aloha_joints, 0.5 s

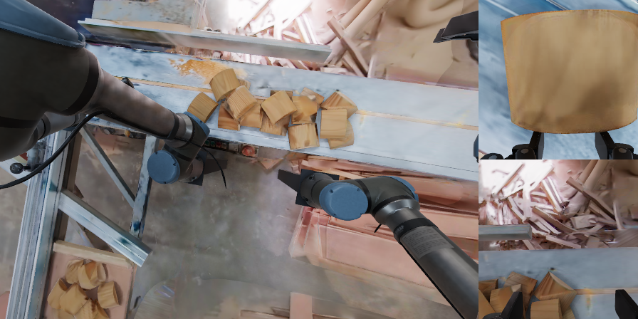R joints -73 -55 -112 -78 84 15, 377 -358 508, 45 1 -89, 0 -100 -1, 87. L joints -22 -101 -130 -39 88 218, 292 646 117, 0 -1 -100, -50 87 -1, 51. Camera 75 -2 857, 0 9 -100, 17 -98 -9
[-0.390, -1.766, -2.261, -0.678, 1.543, 3.801, 0.58, -1.282, -0.966, -1.955, -1.357, 1.470, 0.262, 1.00]

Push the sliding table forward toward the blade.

[-0.363, -1.696, -2.347, -0.672, 1.543, 4.103, 0.58, -1.282, -0.966, -1.955, -1.357, 1.470, 0.262, 1.00]
